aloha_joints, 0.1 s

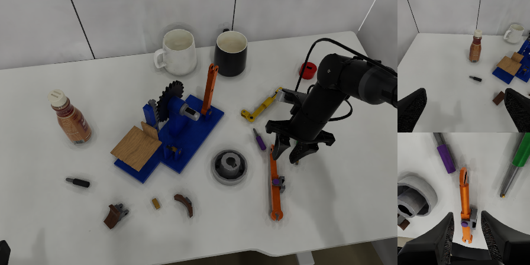R joints 6 113 -72 19 66 4, 315 -198 64, -22 29 -93, -15 -95 -26, 35. L joints -1 2 -29 3 61 -6, 115 315 255, 86 2 -51, 6 -100 5, 100. Camera 24 15 687, 50 -4 -86, -8 -100 0
[-0.025, 0.028, -0.515, 0.050, 1.061, -0.099, 1.00, 0.100, 1.966, -1.265, 0.336, 1.150, 0.071, 0.35]

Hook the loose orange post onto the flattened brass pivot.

[-0.025, 0.028, -0.515, 0.050, 1.061, -0.099, 1.00, 0.128, 1.996, -1.212, 0.352, 1.056, 0.048, 0.33]
